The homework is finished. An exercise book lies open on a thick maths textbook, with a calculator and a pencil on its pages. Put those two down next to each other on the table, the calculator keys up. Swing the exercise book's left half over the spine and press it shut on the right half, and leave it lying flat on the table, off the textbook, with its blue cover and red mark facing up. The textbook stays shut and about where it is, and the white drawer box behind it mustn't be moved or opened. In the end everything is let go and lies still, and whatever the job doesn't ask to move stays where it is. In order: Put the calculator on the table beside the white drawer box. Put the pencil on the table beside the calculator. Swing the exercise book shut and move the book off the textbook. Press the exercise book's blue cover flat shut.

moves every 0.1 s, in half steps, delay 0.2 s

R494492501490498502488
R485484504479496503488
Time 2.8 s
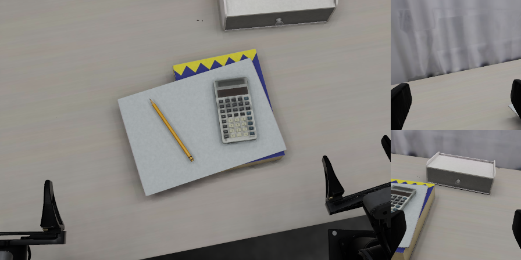C575 R570678291472522593594489531100 L434662273498498600599510502100

R473472508463494505494
R463462515452492507500
R452462523445494506500
R445466532443494504500
R435478541439498501500
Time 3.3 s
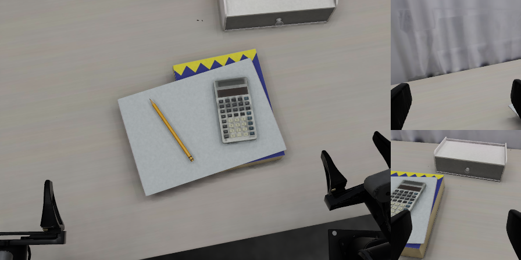C575 R565673293467543584593501536088 L434662273498498600599510502100

R434488549440502495500
R427504556441506489500
R418514559442506485500
R410532559442508481500
R404546559445510478500
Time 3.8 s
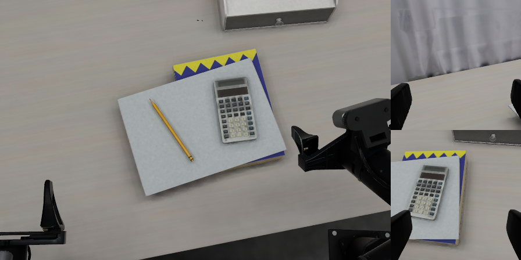C575 R550671302468575558594515532088 L434662273498498600599510502100

R403568552450512472500
R402584546452514469500
R418584532462514470500
R434578523470512473500
R456560514479508479500
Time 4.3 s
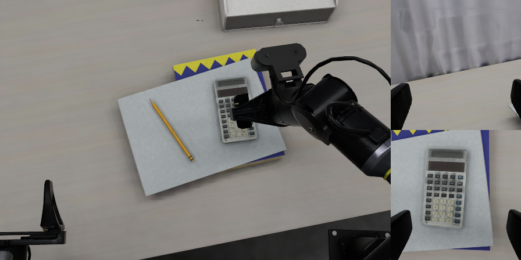C575 R529686313487595527598508519088 L434662273498498600599510502100

R468542509486504484500
R485522506494502489500
R495508505497500493500
R501502504
R503498505
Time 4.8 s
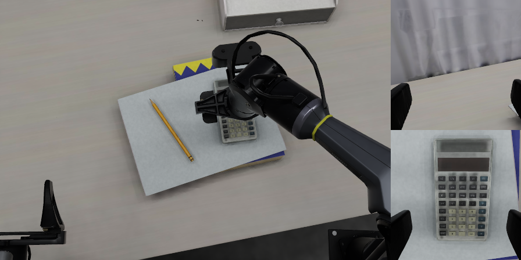C575 R522695314496599516599501516088 L434662273498498600599510502100

R506500503
R504500503
R504500503
R504500503
hold
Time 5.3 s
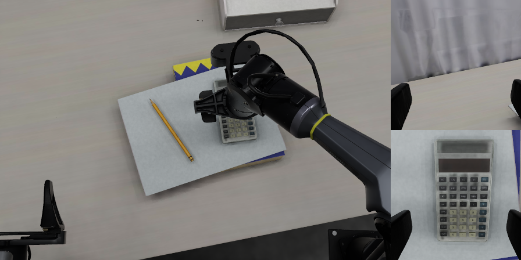C575 R522694314497599517599500516088 L434662273498498600599510502100

hold
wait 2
R501518508492502499500
R500536514486502498500
R501554518478502497500
R500564516474502498500
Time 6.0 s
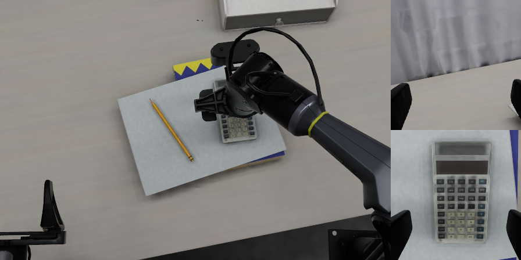C575 R523696316499599515599499515088 L434662273498498600599510502100

R497556508480500499500
R496546501490500502500
R495532495
R494526497
R497518495
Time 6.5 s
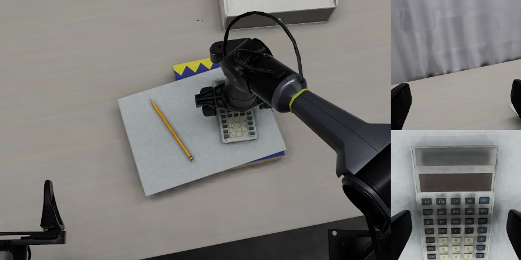C575 R523707318502600504599498515088 L434662273498498600599510502100

R497512495
R499508496
R499506496
R499506496
R497506493
R497506495
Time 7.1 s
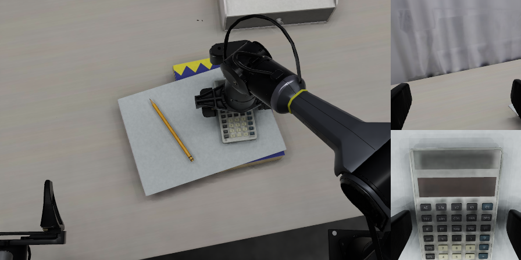C575 R523709318501600504599498515088 L434662273498498600599510502100

R498504498
hold
hold
hold
hold
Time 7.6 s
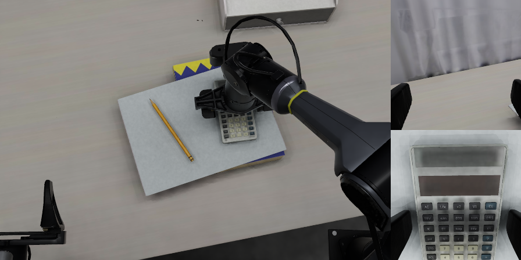C575 R523709318500600503599500515088 L434662273498498600599510502100

R500500500500500498460
R500500500500500498460
R500498500500500500460
R500498498500500500460
R500498500500500500460
R500498500500500500460
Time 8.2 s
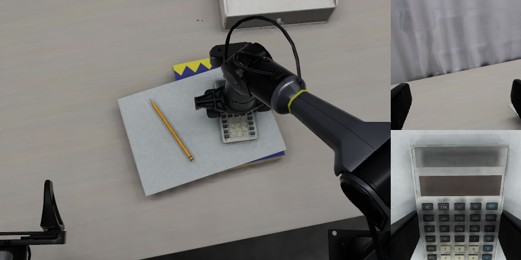C575 R523709318500600503599500515070 L434662273498498600599510502100

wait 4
R502478500
R504456501504500503490
R538442514
R571432529505496505490
R609450541504494503490
R631474542500492500490
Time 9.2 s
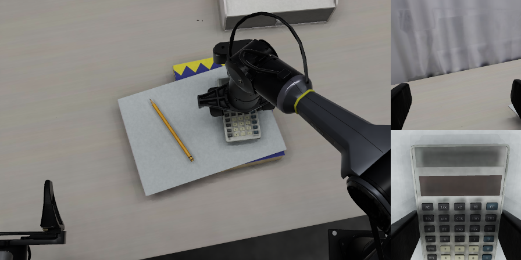C575 R527703319499600504599500515070 L434662273498498600599510502100

R640490539498492500490
R640494537498490500490
R634500538498490500490
R630506538500490500490
R607536530500490500490
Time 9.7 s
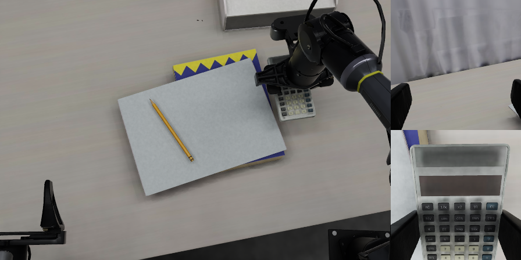C575 R555701329499600503598501519070 L434662273498498600599510502100

R588568523498492498490
R550588516500494500490
R527594510
R509574507
R503558507
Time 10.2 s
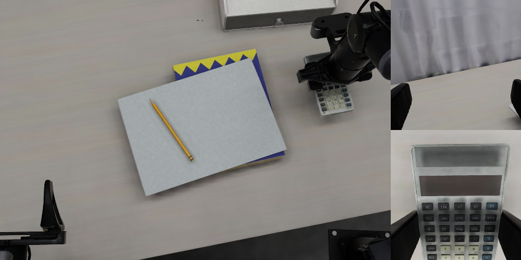C575 R572713332499600501597501522070 L434662273498498600599510502100

R501540506
R499530506
R499518504
R499510504
R500504502
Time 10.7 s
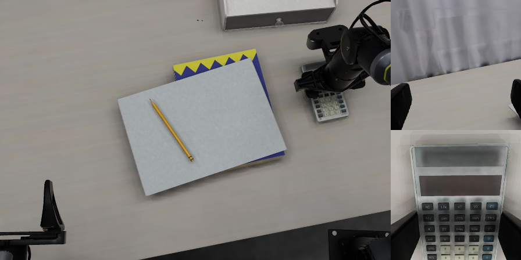C575 R572722333499600502597501523070 L434662273498498600599510502100

hold
hold
R500502502500500500519
R500500502500500500519
R500500500500500500516
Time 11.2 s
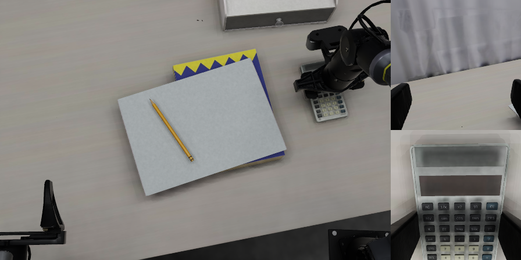C575 R572722333499600502597501523071 L434662273498498600599510502100

hold
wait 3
R500476502
R500452500
R490410497502498500500
R479374493506496501500
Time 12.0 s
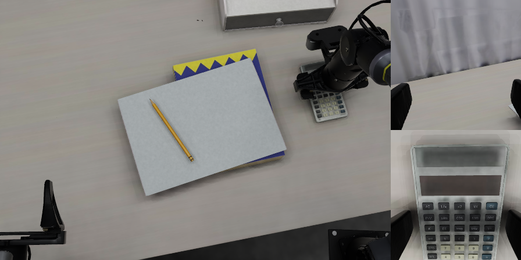C575 R572721333499600502597501523087 L434662273498498600599510502100

R442376481508492501500
R408390466508488503500
R380430454508484503500
R366460448508482503500
R359480445508482503500
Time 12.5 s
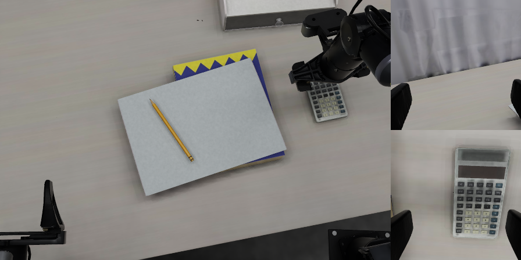C575 R560700329497600507595501530087 L434662273498498600599510502100

R357490442508484503500
R359492445509484505500
R360490447509484505500
R360490451512482504500
R357490454512482504500
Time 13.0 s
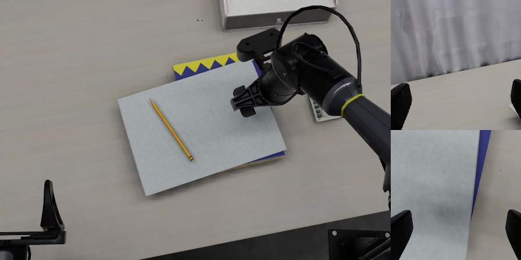C575 R531698317493599510590502543087 L434662273498498600599510502100

R361494457512482504500
R367494458512484504500
R388494465510486503500
R409494472508488501500
R432494480506492499500
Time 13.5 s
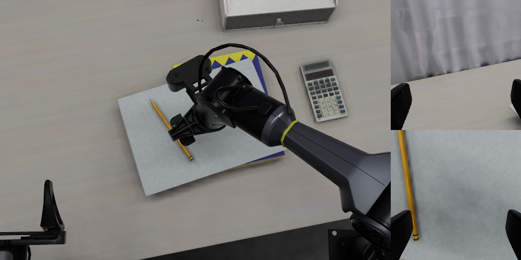C575 R502698307489598515584502554087 L434662273498498600599510502100

R448496482506494499500
R471496490504496499500
R488496496
R498496502
R502496502
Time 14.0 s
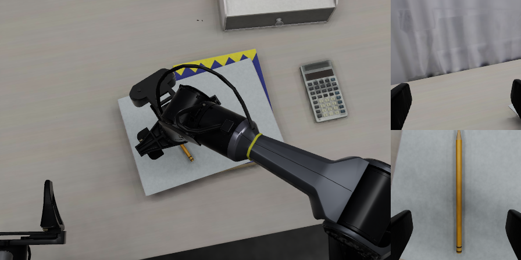C575 R492698303487598516581502558087 L434662273498498600599510502100

R502496502
R502496502
R500496502
hold
hold
hold
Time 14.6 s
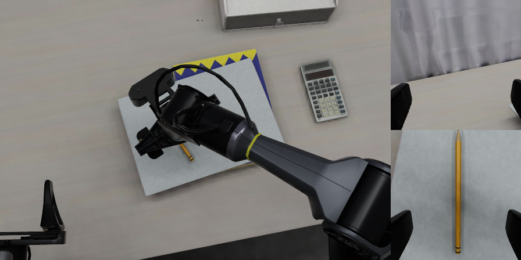C575 R492697304487598517581500559087 L434662273498498600599510502100

hold
hold
R495516503494502497460
R491532509489502494460
R490550511483502489460
R492558511479502489476
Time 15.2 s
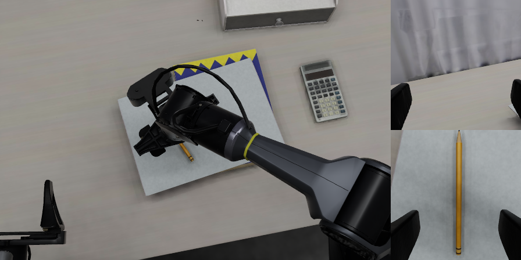C575 R491699305489598516581499558053 L434662273498498600599510502100

R495550505481502489489
R500538502485502492500
R500526498491502495500
R500520498
R500512498
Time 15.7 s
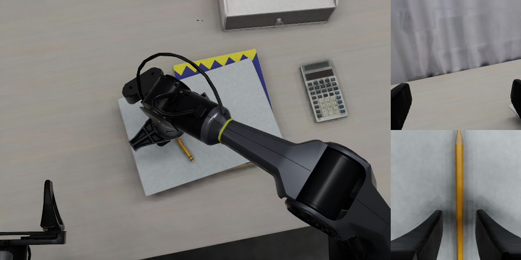C575 R490709306497600507582498557030 L434662273498498600599510502100

R498506498
hold
hold
hold
hold
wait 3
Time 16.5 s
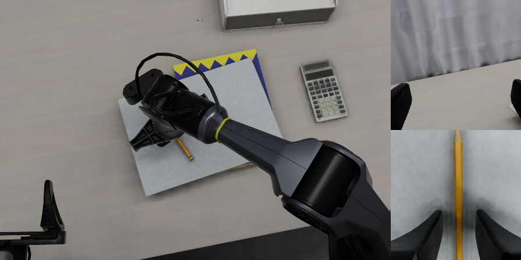C575 R490710306498600506582498557030 L434662273498498600599510502100

hold
R500502498500498500469
R500502498500498500469
R500502500500498500484
R500502500500500500495
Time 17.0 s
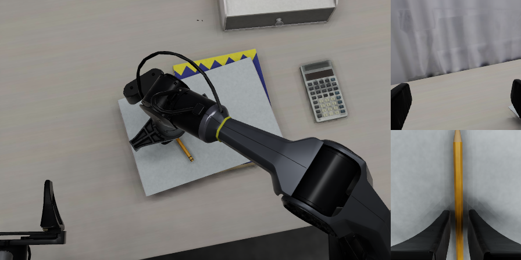C575 R490710306497600505582499557006 L434662273498498600599510502100

R500500500500500500494
R500500500500500500494
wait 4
R504476503503500505495
R506452503506500511495
R544442517508508511495
R582436534508514511494
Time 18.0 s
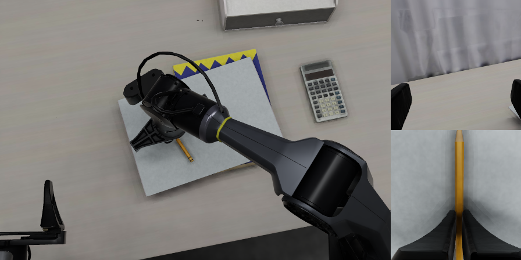C575 R491709305496600506582500557006 L434662273498498600599510502100

R618452552505520507495
R637470561502522502495
R643482560500524500495
R643486558500524498495
R643486556500524498494
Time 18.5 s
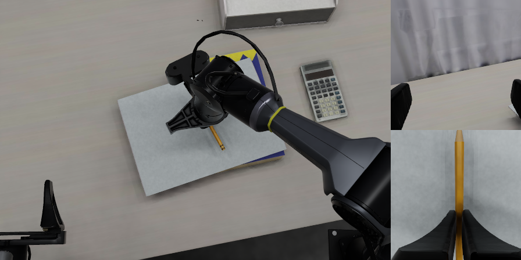C575 R513702314494600507589502546006 L434662273498498600599510502100

R643486556500522498495
R643488556500522498494
R643492556500522498495
R622520549502518498495
R603548540502514498495
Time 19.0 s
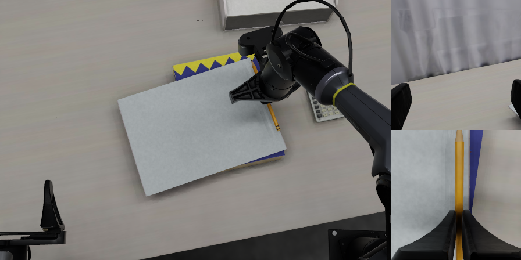C575 R543702324497600505596501529006 L434662273498498600599510502100

R565574526502508498495
R536590517
R515578510
R505562509
R505540509
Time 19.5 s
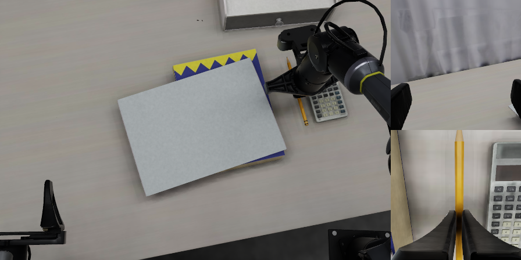C575 R556717328498600504597501523006 L434662273498498600599510502100

R503528507
R503514505
R503506505
R503502505
R506500503
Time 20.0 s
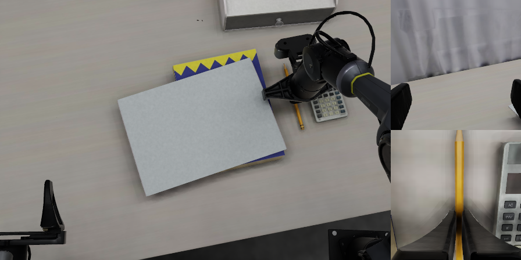C575 R556722329498600506597501523006 L434662273498498600599510502100

R506500503
R506500501
R504500501
R504500501
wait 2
R502500500500500500523 L501510504490500497460
R502500500500500500523 L501522510481500493460
R502500500500500500516 L501540518463500488473
L503548523454500483492
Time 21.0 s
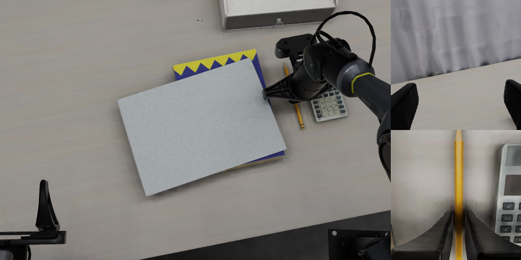C575 R556722329498600506597501522026 L434664273498502600600510502066

R500474500 L511552522448500480500
R500446500 L515556520447500478500
R496402499 L522558517445502476500
R490364502504496501500 L526558518445502474500
R449374488510484503500 L532556517448504472500
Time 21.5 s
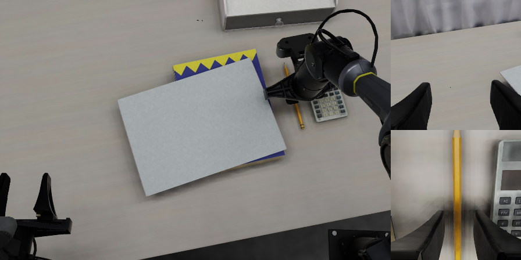C575 R556718329498600504597501522027 L436675277500536593600499500059

R412400469514470504500 L536554515448506470500
R378442453515460506500 L542550514450508468500
R364468449517456509500 L548546515450508466500
R385498459515462508500 L556544518453508465500
R404520467513470508500 L556542520455508463500
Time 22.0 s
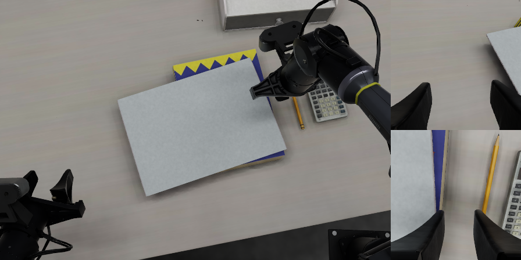C575 R541701323495599510591501541027 L444687280513567573598479501059

R440530481509482505500 L559538523458508459500
R467534491507490505500 L561534525458506457500
R484522498 L564532532460504456500
R490510501 L565530538462504454500
R490500501 L562528544467502451500
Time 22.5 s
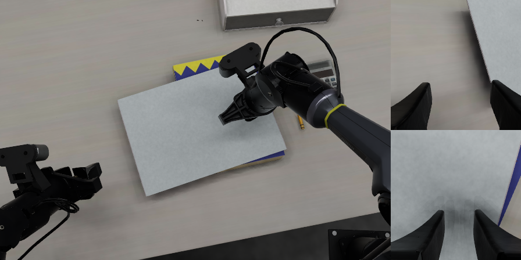C575 R530707318491599514585500553027 L455696284536580548589456508059

R490498501 L560524547471500449500
R492498499 L552518546478498454500
R492498499 L544514543482496459500
R494498499 L533508535488498470500
R496498499 L526504528491498476500
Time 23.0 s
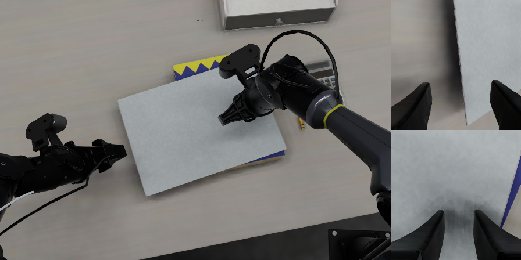C575 R529707319490598515585500553027 L465702292558575532572434521059

R496498499 L518498517496500485500
L511494510499500490500
L507492505501502494500
L506494503
L506494503
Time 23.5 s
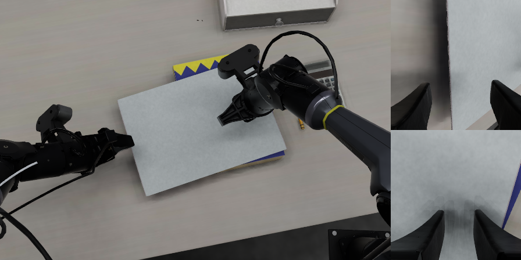C575 R529707319490598516585500553027 L468704295563571531567430525059

L506494503
L506494503
L504496503
hold
hold
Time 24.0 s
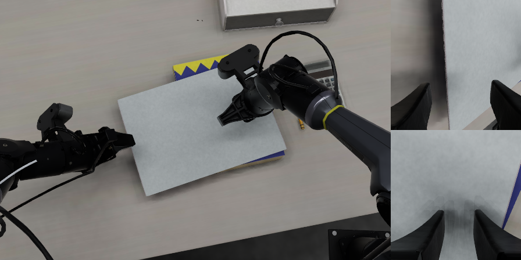C575 R529707319490598516585500553027 L468703296565570530566429524059

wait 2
R500506500 L513516506
R500514500 L528532512
R500520500 L540548518
R501524496 L541554522
R503520496 L537538522
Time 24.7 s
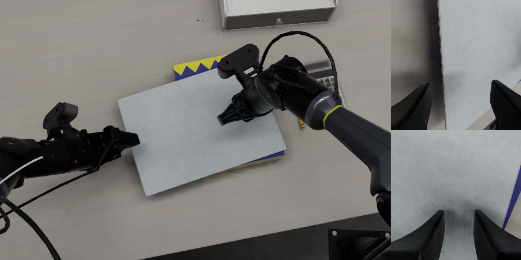C575 R529707319489598516585500553027 L472706297566569529564427524059

R503514496 L534520519
R502508498 L526490516501498506500
R502508498 L520470513503496509500
R503508496 L518442513503490521500
R503506496 L520418515507486531500
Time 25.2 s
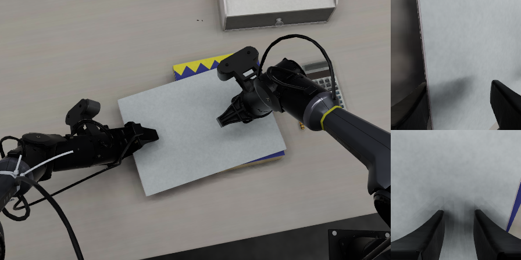C575 R529709319489598516585500553027 L479709300565570530565428525059

R502504498 L529406523512482544500
L533412523513480546500
L523434524513480536500
L526442528519480535500
L535442534522480540500
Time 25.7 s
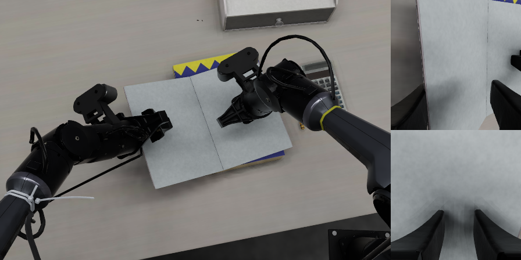C575 R529710319489598516585500553027 L486695303543583536579446528059

L539440536525482538500
L537446536525484536500
L526464526518488527500
L519472519515490518500
L510482514511496510500
